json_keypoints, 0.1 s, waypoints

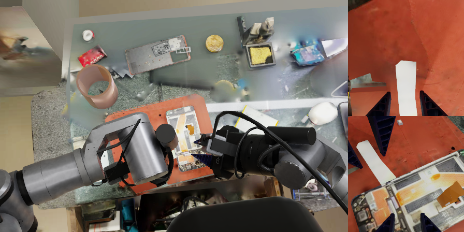R 299 -41 21, 27 74 -62, 94 -34 1, 28. L 282 55 14, 1 -4 -100, 97 24 0, 33. Camera 144 34 1090, 22 -3 -97, -14 -99 0
{"right": {"points": [266.3, -129.5, 95.4, 276.0, -33.0, 20.6, 321.5, -49.3, 21.2]}, "left": {"points": [280.9, 58.9, 133.6, 307.5, 61.1, 13.7, 256.6, 48.2, 13.7]}}

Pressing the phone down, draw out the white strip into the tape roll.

{"right": {"points": [264.6, -131.5, 92.5, 273.3, -35.8, 16.6, 318.9, -52.0, 16.9]}, "left": {"points": [281.2, 58.2, 132.7, 307.9, 61.4, 12.8, 256.8, 49.3, 12.6]}}
